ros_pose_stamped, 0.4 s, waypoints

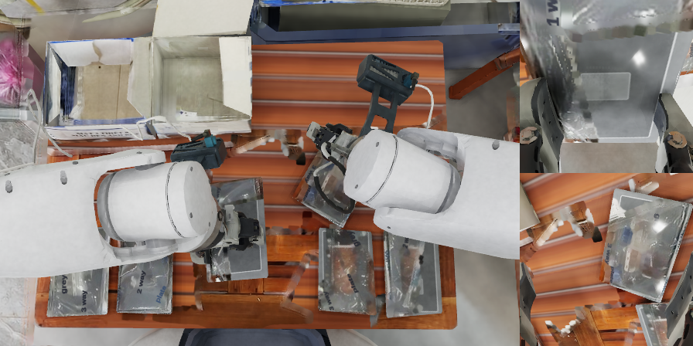R 419 -69 124, 42 14 -90, -26 -93 -27, 100. L 274 72 115, -1 -30 -95, 14 -94 30, 71. Camera 166 31 988, 23 2 -97, 7 -100 0
right_pose: {position: {x: 0.4193, y: -0.0694, z: 0.1240}, orientation: {x: -0.961, y: 0.159, z: -0.201, w: 0.107}}
right_gripper: {position: 0.0996}
left_pose: {position: {x: 0.2737, y: 0.0715, z: 0.1154}, orientation: {x: 0.986, y: 0.070, z: -0.017, w: 0.152}}
left_gripper: {position: 0.0712}

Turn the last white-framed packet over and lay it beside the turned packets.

right_pose: {position: {x: 0.4130, y: -0.0767, z: 0.1064}, orientation: {x: -0.960, y: 0.187, z: -0.210, w: 0.004}}
right_gripper: {position: 0.0983}
left_pose: {position: {x: 0.2393, y: 0.0957, z: 0.0631}, orientation: {x: 0.998, y: 0.044, z: -0.004, w: 0.050}}
left_gripper: {position: 0.0316}
